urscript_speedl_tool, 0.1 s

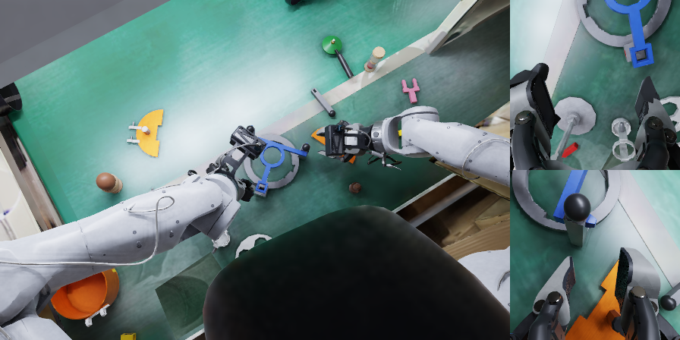R 169 971 261, -77 63 7, -1 -12 99, 39. L -39 887 163, 18 90 39, 82 8 -56, 74. Camera 1037, 0 98 19, 100 0 0

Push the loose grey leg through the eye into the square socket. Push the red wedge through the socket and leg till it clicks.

speedl(in_tool([-0.004, 0.037, -0.007, 0.00, -0.04, -0.10]), a=5) # right
rq_move(171) # right
speedl(in_tool([-0.031, -0.035, -0.028, 0.03, -0.04, 0.08]), a=5) # left
rq_move(98) # left
